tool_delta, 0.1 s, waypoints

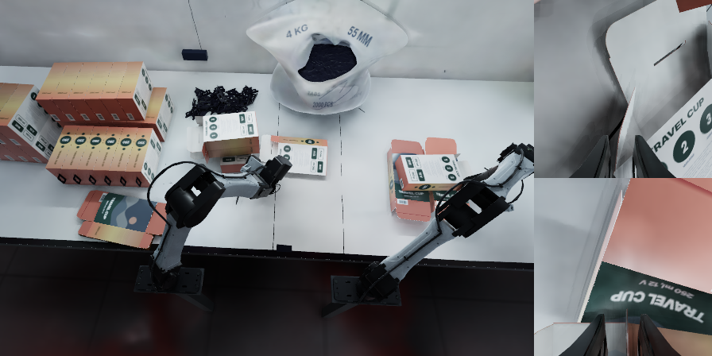R 670 902 457, -5 99 13, -96 -2 -27, 22. L 18 956 585, 12 66 74, 43 -71 56, 17. Camera 987, 0 87 50, 100 1 0

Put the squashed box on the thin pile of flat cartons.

R499500500501500500499 L506498504501503501492
